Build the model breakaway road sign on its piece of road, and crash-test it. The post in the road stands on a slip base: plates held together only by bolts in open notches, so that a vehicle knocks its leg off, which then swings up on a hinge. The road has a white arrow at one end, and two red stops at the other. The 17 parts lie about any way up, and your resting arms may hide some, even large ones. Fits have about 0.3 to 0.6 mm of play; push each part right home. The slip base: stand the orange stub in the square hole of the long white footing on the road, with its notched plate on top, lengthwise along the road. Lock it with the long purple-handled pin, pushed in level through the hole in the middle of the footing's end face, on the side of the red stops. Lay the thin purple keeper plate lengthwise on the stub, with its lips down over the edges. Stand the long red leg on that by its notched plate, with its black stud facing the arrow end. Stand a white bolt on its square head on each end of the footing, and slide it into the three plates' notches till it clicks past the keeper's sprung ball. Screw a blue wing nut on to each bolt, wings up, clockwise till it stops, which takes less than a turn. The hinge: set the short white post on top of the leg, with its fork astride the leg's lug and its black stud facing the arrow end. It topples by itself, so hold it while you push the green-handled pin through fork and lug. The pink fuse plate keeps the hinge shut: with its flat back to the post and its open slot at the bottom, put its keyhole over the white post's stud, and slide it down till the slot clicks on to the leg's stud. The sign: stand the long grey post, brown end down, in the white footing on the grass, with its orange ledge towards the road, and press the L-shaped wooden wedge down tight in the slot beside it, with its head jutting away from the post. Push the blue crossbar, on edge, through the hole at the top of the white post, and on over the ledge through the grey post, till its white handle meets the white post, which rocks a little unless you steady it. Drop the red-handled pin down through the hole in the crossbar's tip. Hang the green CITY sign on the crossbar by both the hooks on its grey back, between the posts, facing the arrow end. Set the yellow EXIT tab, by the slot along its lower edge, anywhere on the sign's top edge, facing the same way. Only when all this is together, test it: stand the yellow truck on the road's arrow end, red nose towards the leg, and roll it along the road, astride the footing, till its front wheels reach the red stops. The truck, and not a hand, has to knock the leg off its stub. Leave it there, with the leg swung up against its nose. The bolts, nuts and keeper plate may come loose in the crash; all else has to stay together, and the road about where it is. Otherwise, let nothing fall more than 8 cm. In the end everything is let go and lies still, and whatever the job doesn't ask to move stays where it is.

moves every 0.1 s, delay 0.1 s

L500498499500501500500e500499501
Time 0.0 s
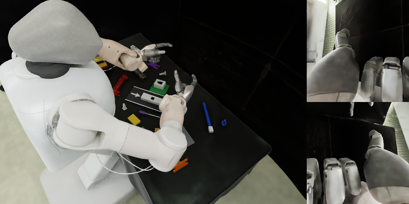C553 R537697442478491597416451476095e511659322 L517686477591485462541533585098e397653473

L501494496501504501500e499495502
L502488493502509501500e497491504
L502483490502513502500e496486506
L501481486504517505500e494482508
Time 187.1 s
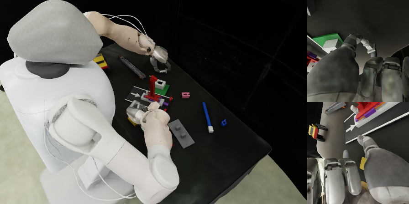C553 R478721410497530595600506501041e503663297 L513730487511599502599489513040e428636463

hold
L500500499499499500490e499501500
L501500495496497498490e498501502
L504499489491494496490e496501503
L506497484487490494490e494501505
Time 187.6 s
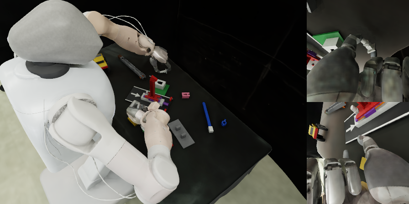C553 R478721410497530595600506501041e503663297 L513729485513599497598488517040e427636463

L507494481483487492490e492500507
L509490480480484491490e490500508
L510487479477482492490e488501509
L511483480475480492490e487501509
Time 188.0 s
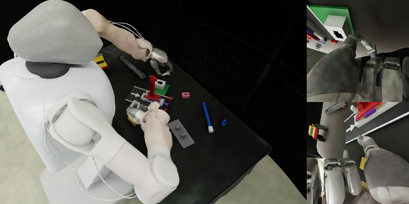C553 R478721410497530595600506501041e503663297 L517726477527593475590485541040e423636466

L510480482474478492490e486500509
L509476484471476492490e484500510
L508474486470477494490e483500510
L507473488470477496490e483500509
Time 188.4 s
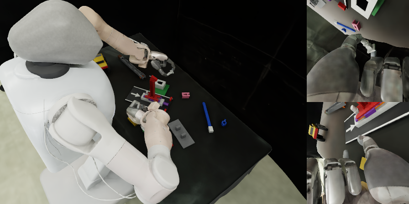C553 R478721410497530595600506501041e503663297 L521717469550573453569500572040e417636470

L504472489469478497490e482500509
L502471490469480498490e482500509
L500471489470481499490e482499508
L498472488471483501490e482499507
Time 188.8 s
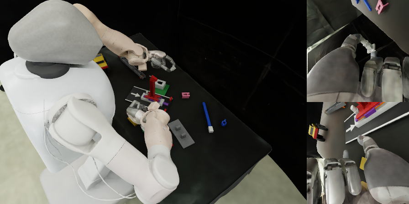C553 R478721410497530595600506501041e503663297 L523704463569545444544536583040e409636474

L496473487472486502490e482499507
L495474487474489502490e484499506
L494476487476491502490e485499505
L493478487479493502490e486499504
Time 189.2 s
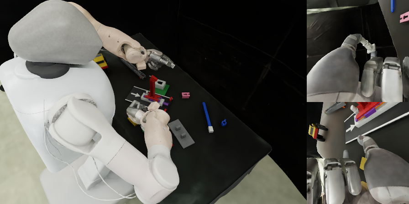C553 R478721410497530595600506501041e503663297 L521693457580524444527569567040e402636477

L493481488483495502490e488499503
L494484489486496502490e491499502
L496488492490498501490e494499502
L498493496494499501490e496499501
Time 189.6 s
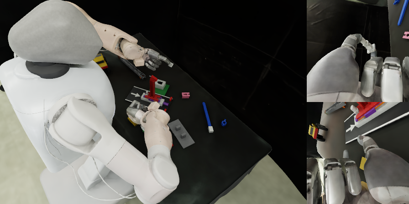C553 R478721410497530595600506501041e503663297 L519685452583512445521584550040e398635478

L499497498e499500500
hold
hold
hold
